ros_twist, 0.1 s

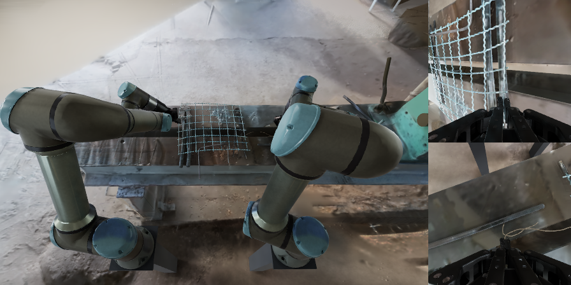R 501 -340 71, 1 5 -100, 34 94 5, 2. L 585 176 52, 11 -58 -81, 4 81 -58, 4. Camera -130 -2 968, 54 -1 -84, -1 -100 0

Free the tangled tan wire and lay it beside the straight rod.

right_twist: {linear: {x: -0.159, y: -0.136, z: -0.039}, angular: {x: 0.11, y: 0.72, z: -0.02}}
right_gripper: {position: 0.000}
left_twist: {linear: {x: 0.000, y: 0.000, z: 0.000}, angular: {x: 0.00, y: 0.00, z: 0.00}}
left_gripper: {position: 0.000}
